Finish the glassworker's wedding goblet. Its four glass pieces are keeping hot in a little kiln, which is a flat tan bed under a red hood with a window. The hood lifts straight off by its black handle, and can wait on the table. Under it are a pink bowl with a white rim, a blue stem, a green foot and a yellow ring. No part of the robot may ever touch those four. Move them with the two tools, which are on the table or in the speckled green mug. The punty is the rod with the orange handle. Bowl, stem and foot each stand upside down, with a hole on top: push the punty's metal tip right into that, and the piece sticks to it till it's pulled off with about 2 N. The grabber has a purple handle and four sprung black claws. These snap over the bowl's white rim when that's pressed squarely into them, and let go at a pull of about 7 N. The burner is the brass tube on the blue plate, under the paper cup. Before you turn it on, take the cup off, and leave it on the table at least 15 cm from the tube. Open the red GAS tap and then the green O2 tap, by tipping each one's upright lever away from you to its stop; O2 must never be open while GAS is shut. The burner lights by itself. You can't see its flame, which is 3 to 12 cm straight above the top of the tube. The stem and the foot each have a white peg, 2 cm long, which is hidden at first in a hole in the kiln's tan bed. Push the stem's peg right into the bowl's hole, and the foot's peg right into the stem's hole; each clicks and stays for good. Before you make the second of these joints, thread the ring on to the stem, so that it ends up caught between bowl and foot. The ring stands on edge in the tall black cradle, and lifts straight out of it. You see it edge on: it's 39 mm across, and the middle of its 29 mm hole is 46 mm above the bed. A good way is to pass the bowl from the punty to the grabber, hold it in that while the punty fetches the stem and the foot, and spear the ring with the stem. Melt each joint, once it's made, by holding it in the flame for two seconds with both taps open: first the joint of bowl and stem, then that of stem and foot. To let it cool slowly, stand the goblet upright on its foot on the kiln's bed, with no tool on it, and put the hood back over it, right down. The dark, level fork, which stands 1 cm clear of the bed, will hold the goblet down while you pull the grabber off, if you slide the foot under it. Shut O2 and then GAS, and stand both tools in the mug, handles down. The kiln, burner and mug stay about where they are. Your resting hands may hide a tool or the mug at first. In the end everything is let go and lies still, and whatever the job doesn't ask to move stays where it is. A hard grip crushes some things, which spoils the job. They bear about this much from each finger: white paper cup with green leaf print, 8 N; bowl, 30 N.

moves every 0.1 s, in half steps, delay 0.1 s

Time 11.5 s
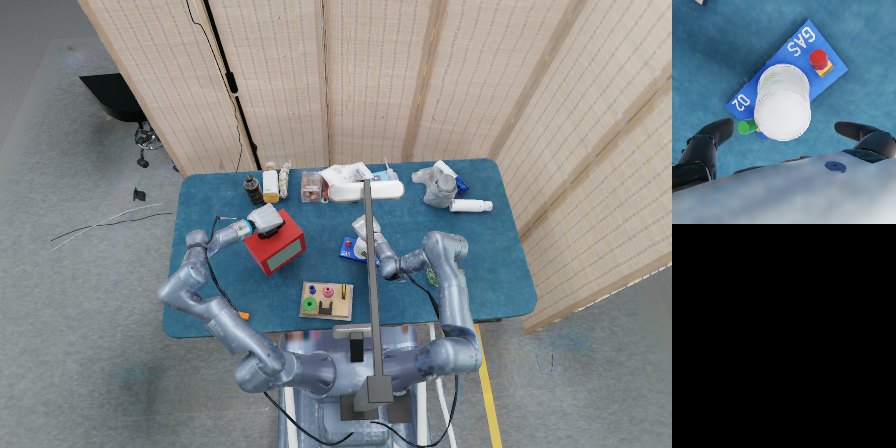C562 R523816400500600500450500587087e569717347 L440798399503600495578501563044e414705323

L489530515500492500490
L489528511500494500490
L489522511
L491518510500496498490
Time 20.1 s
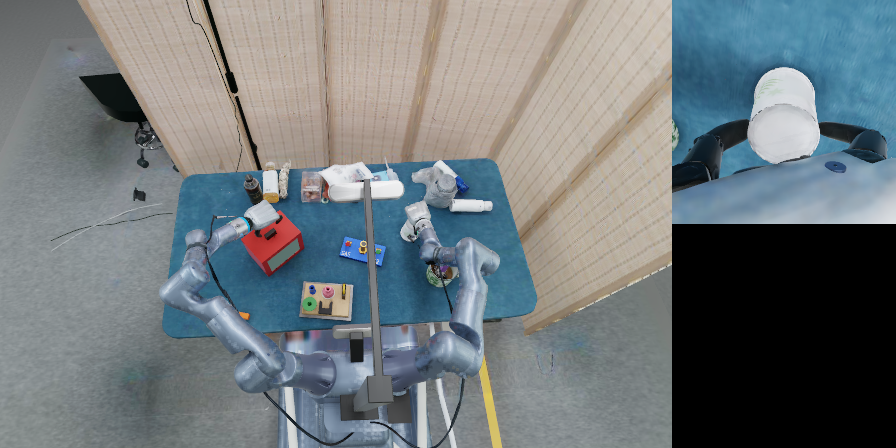C562 R572828420500600499475501597056e592728344 L437798402503600496574500567065e414707323

hold
hold
R502502500502502500519 L528502494500492494500
R502502500502502500519 L557502485503484488500
R500502498500500500510 L571500480503480484500
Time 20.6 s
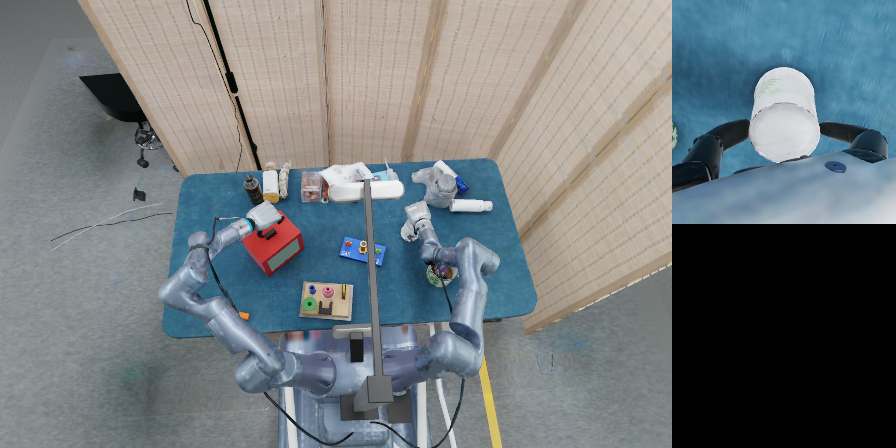C562 R572828420500600500476500597060e592728344 L441798401505600498572498569065e413706322

R494476496498502500505 L565508489501480486500
R490450493 L566520496499482486500
R488432501502504502500 L566526496497482486500
R472458490500510506500 L566530498493482486500
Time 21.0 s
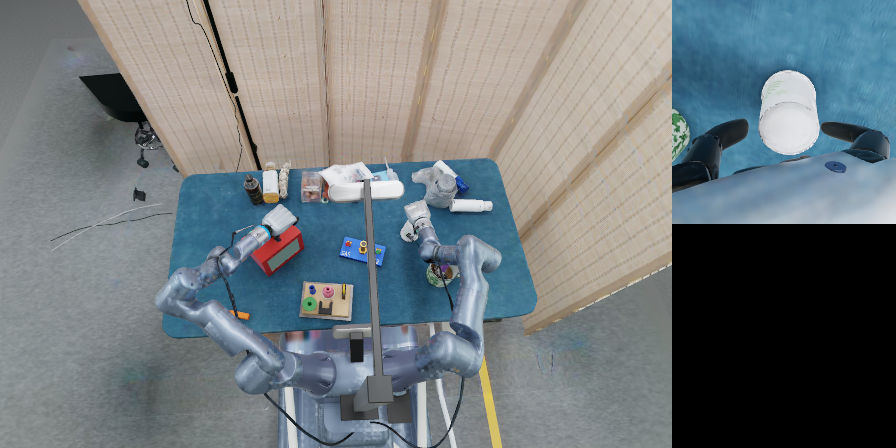C562 R570823418499600499477501597063e591723344 L455801400511599502564491576065e410709321

R451484477497516510500 L568532504491482487500
R442496469497516512500 L570530506493486490500
R444504467499514510500 L570530508493486490500
R444510467499516510500 L568532510494486492500
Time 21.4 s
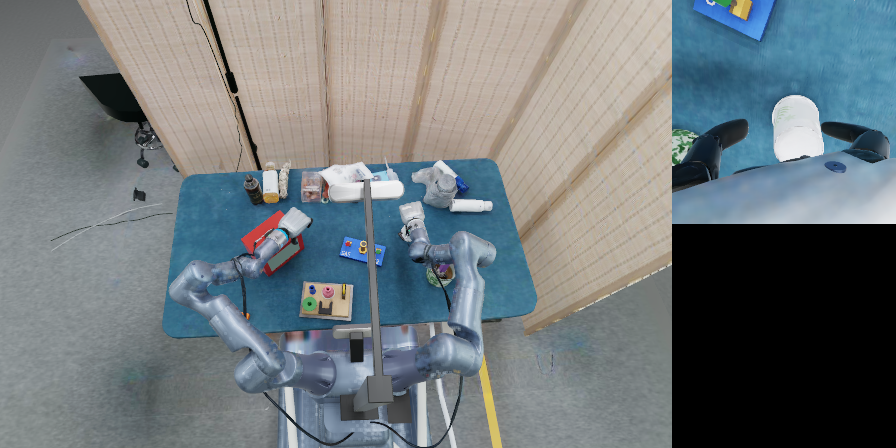C562 R562819414492600498487501599063e585719345 L468807401517599499555491583065e416714328

R444514465497514510500 L568530510494486494500
R444508467499514510500 L568530510492484496500
R444506465501516510500 L567528512492484498500
R442506465501514510500 L568526510492484498500
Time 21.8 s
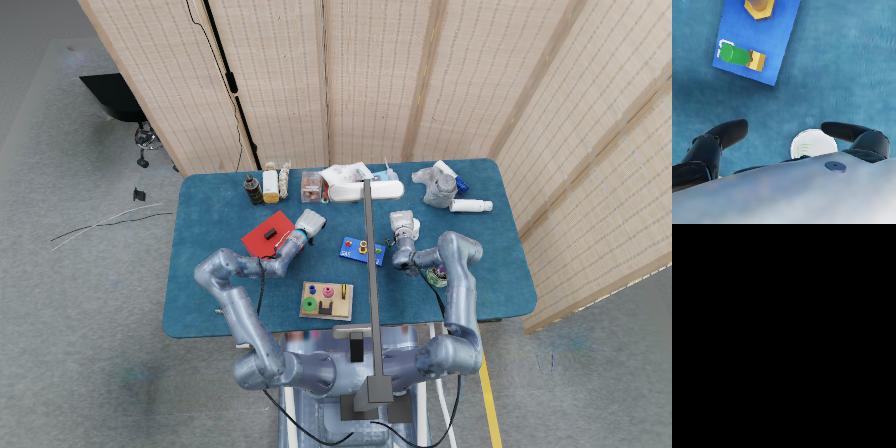C562 R550821407484599499498501600063e578722347 L481813402520598497547494588065e429717337

R444512465501512510500 L566526510492484496500
R448518467501514512500 L566528510494484496500
R448522465501514510500 L566528508494484498500
R471512480502508504500 L566530508494486498500
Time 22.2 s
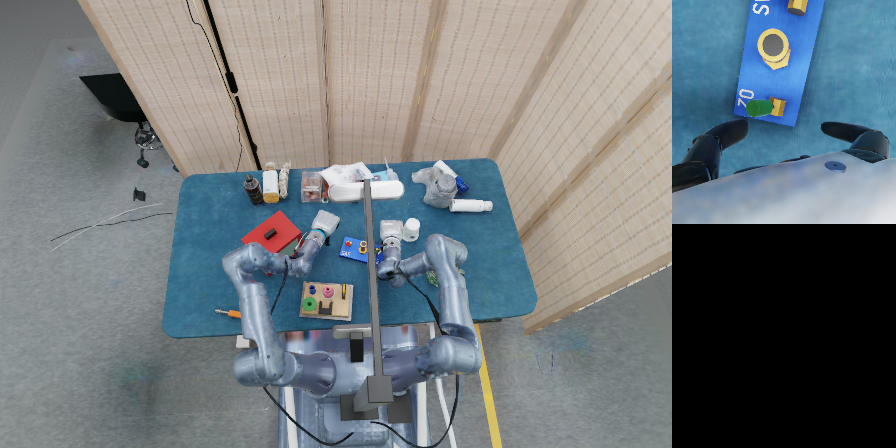C562 R538825399475597502509500600063e571727348 L497819404522597494536498593065e447722343

R490504493 L566532510496486496500
R504498502 L562532507496486496500
L542544502496490498500
L522556503498494498500
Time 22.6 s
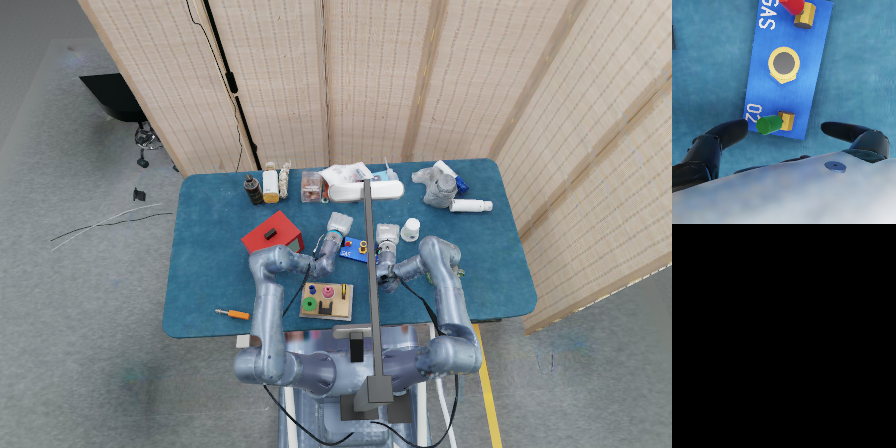C562 R536825398474597502510500600063e568730348 L507825406524597493528499596065e459727344

L510546509
L507528516
L506510528
L506506528
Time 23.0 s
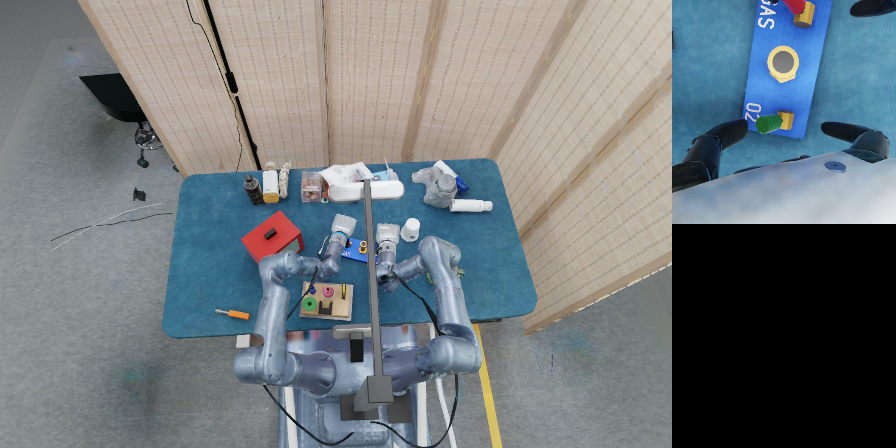C562 R537825398475597503510500599064e568730348 L510832409525597493527500596065e463735343

L507502526
L507502526
L508502528
L508500528
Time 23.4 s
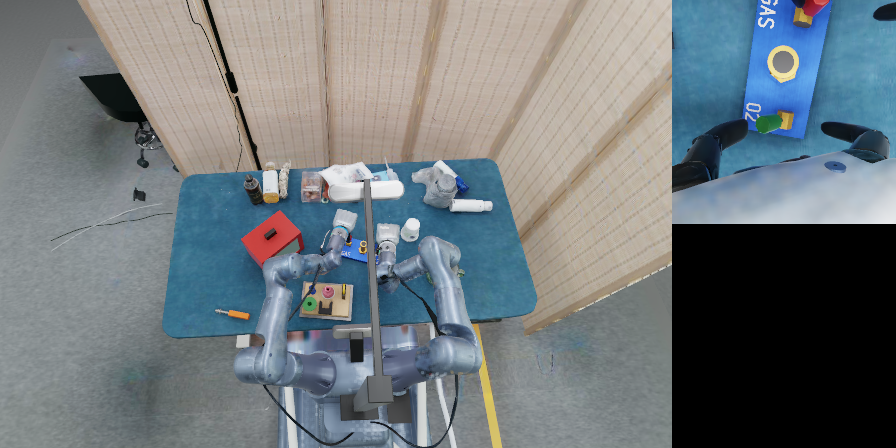C562 R537825398475597503510500599064e568730348 L511833416525597493527500596065e466737343

L505500514
L502502504
L498474492
L495444482
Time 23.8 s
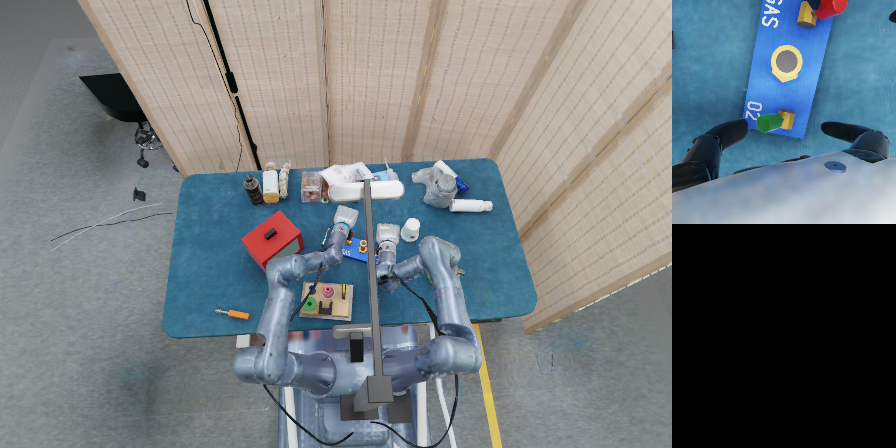C562 R537825398475597503510500599064e568730348 L512832417525597493527500596066e467737342

L494450494
L473468487502512506500
L454482465497526512500
L436488464499528514500
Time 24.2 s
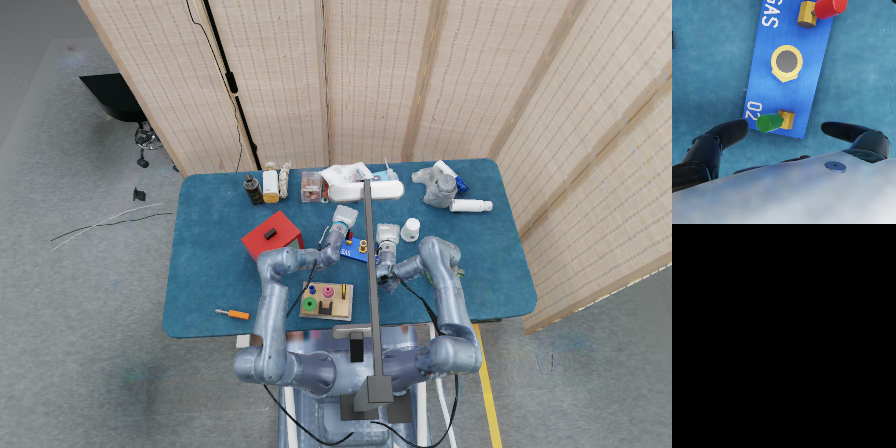C562 R537825398475597503510500599064e568730348 L509824412521597491534501594066e461728344

L436498464503528514500
L459504476502518508500
L463504476504516506496
L458504470506518508500
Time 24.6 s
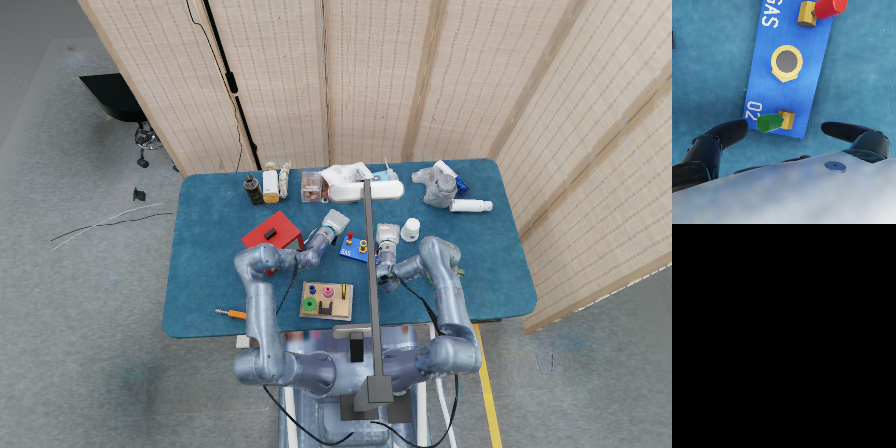C562 R537825398475597503510500599064e568730348 L499824406511599489550504587066e448723343

L452508469504518508500
L461502482506514506500
L469502482506510504500
L477504485504508504500
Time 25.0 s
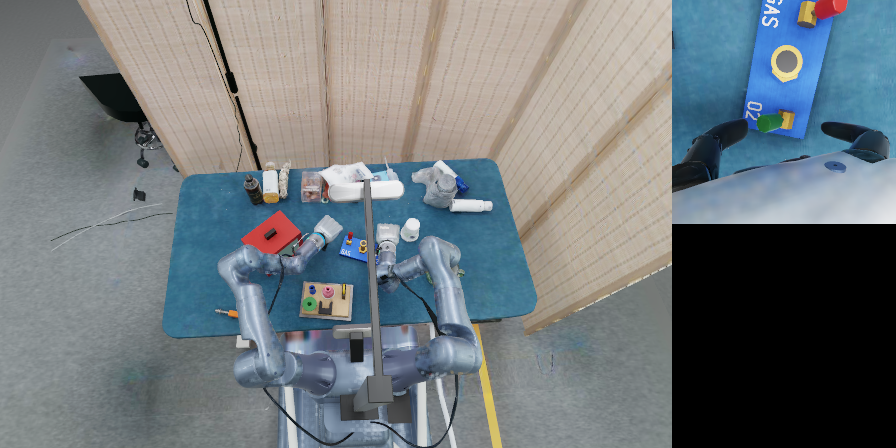C562 R537825398475597503510500599064e568730348 L491825400505600492560504580066e439723342

L480502491504506504500
L484502493504504502500
L484502491502504502500
L484502493502504502500
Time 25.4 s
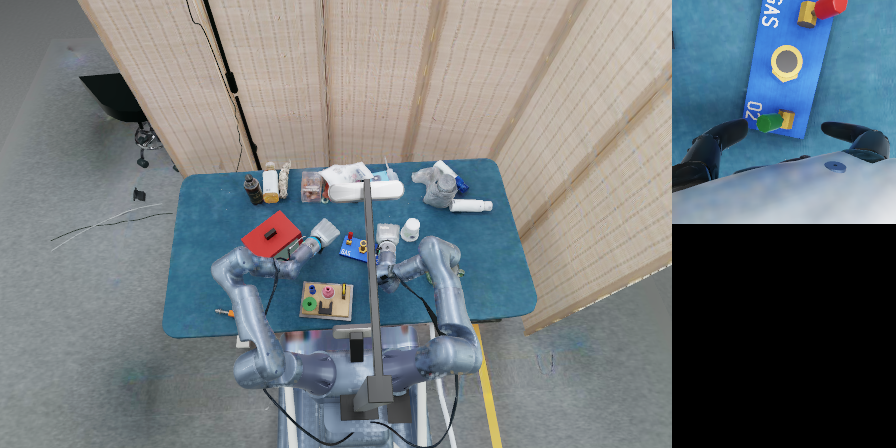C562 R537825398475597503510500599064e568730348 L488825398502600494563504577066e435724340

L486502493
L486504491502504502500
L490500495
L494500500
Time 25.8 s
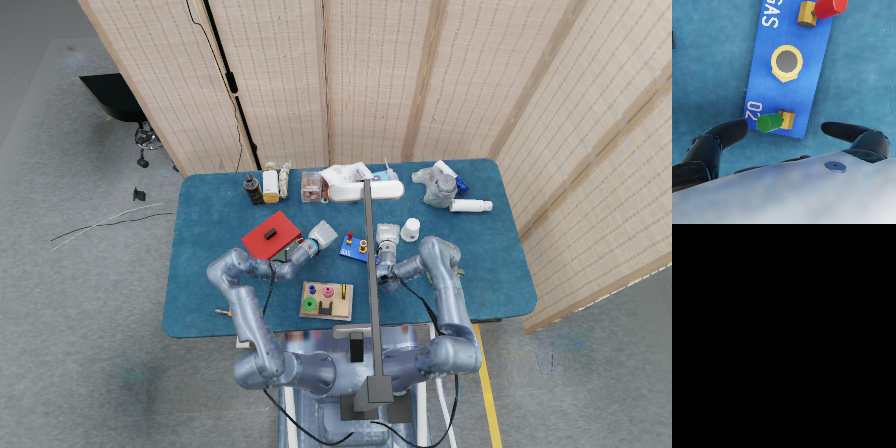C562 R537825398475597503510500599064e568730348 L485826396500600495566504575066e432724339

hold
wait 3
R498516500 L475506485506502500500
R498532500500504500500 L452512465512504501500
R500538500500506502500 L442516455510504501500
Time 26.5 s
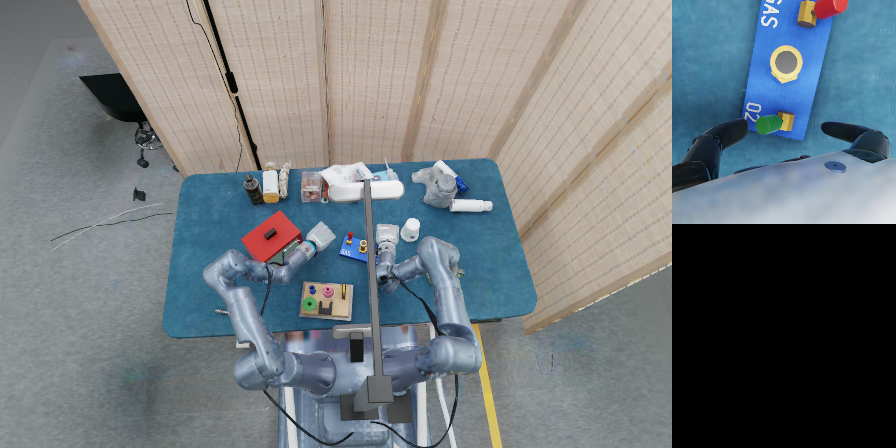C562 R536827399475597503511500599064e568731348 L482826394500600498567501574066e429725338

R504528506 L444514459512502501500
R507518514 L442512459514502503500
R507512518500502500500 L444516455514502503500
R507508518 L446516457514500503495
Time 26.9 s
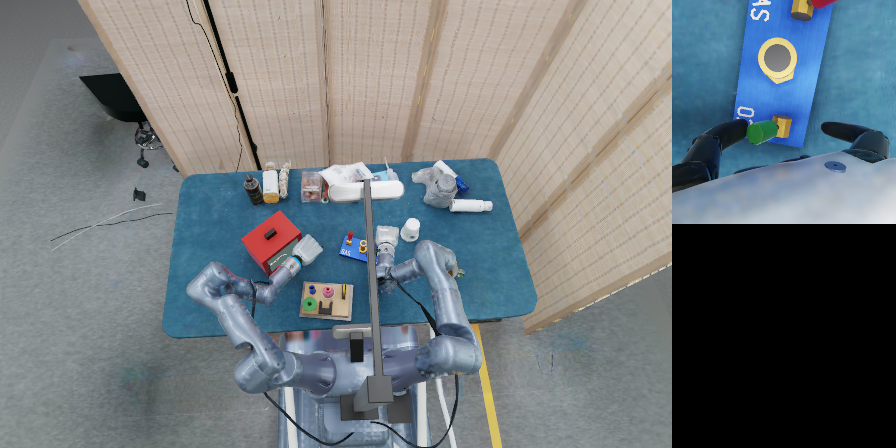C562 R537832400474596504513500599064e567736348 L470829385498600508569496572066e418731331

R509504519 L444516457516498505495
R509502519 L446516457516496505500
R511500521 L448514455516492507500
R511498523 L446514455516490509500
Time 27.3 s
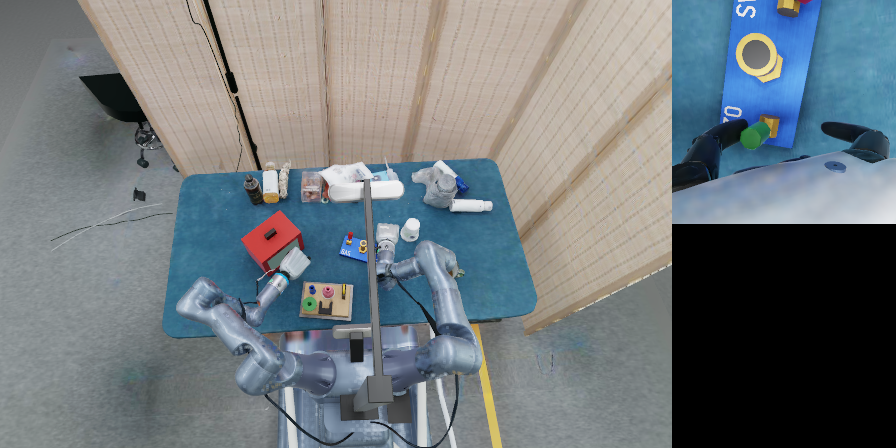C562 R538833404474596503513500599064e567737348 L457832376492597521568490573064e410740322

R513498523 L450514455514488507500
R513498525 L448510455515486511500
R513498527 L447508451515482513500
R511498521 L458508458511484511500
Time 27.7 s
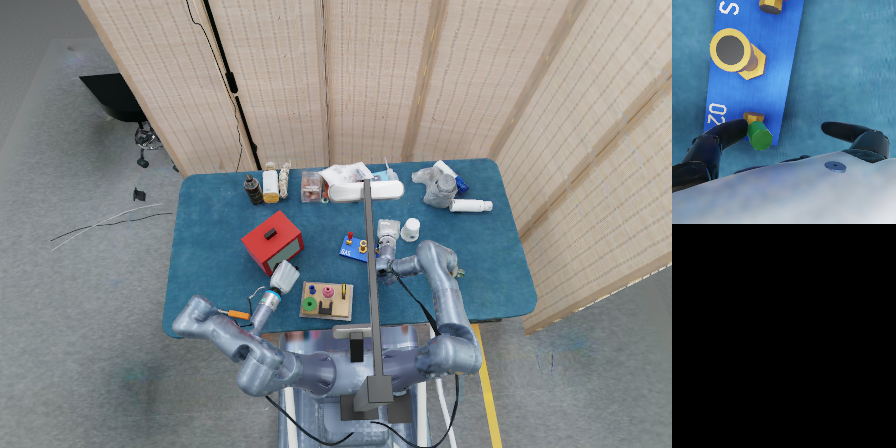C562 R539833407474596503513500599064e568737348 L447834368483594530562487577064e406748314

R509498513 L460504458509482513496
R510500509 L455500451511478515500
R510500507 L468502460508482508500
R508470496 L470502460505482512500
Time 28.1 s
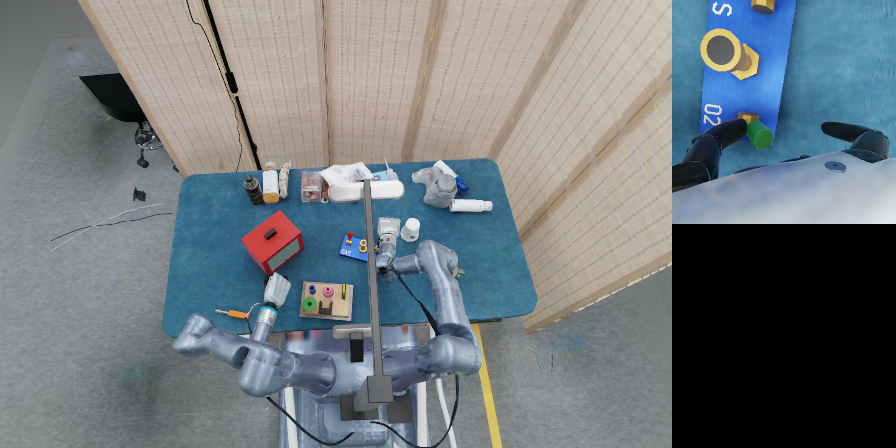C562 R539833409474596503513500599065e568736348 L438834359469589534553487584059e405757304

R507442488 L458498454505478518500
R502448496 L470502462501482510500
R525466491502492504496 L472504468501484510500
R553474479500486508500 L464502464501482514500
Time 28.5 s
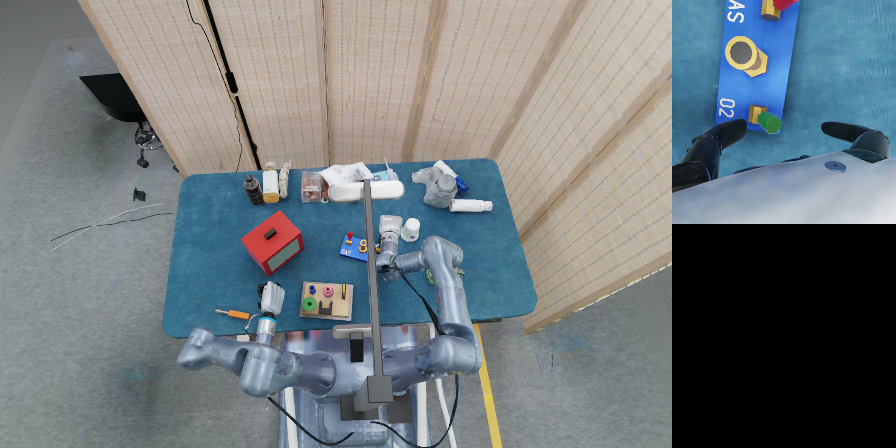C562 R540825407473596503512500599065e572729348 L432834352456584532544489589059e406763297

R567474482500486506500 L462504462499482512500
R569482492500486508492 L460506466499482514500
R572488494500482508492 L458508466497480516500
R582494494500484506500 L458510466497480516500
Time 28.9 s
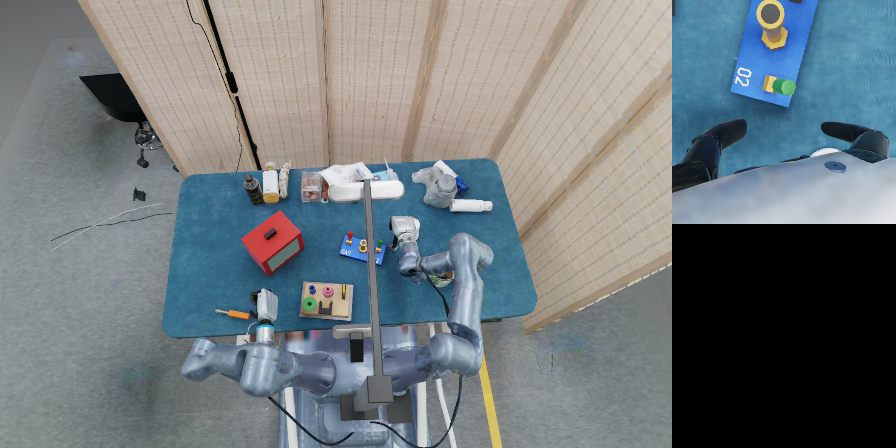C562 R551820403467594499501501600062e589723344 L424835345443578526534493594059e407768291

R577490484500484508493 L454510467497480516500
R573488476498484508492 L452512467495480516500
R571488476498484506500 L454512469495482516500
R562484465498486504496 L475508483498490508500
